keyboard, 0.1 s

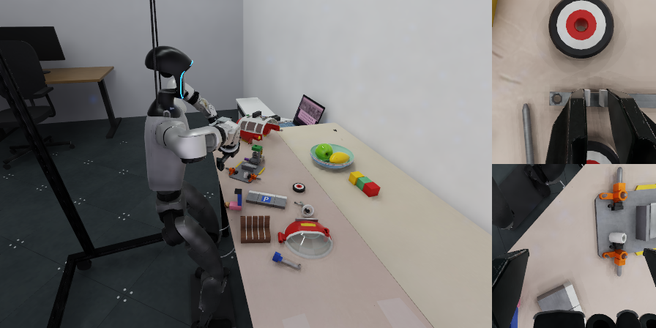R -63 458 758, -10 91 41, 53 -30 79, 81. L -111 566 1139, 43 86 -26, -51 0 -86, 16. Camera 587, 0 53 85, 100 0 0

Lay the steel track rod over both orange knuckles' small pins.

R> d4 r7 w3 i1 l1 L> r8 x16
